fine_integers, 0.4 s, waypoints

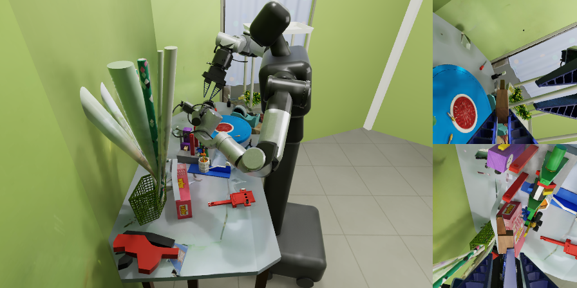R 340 -32 352, 32 45 -83, -87 -20 -45, 29. L 344 12 315, 31 -93 -17, -38 -29 88, 12. Camera 58 1124 886, 17 -81 -57, -98 -20 0
33959,-3211,35173,-20641,14980,56,2924,34392,1237,31544,17741,-1321,5788,1163

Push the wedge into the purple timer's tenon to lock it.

33803,-3447,35573,-20653,14955,9,3015,34411,1245,31554,17727,-1345,5711,0
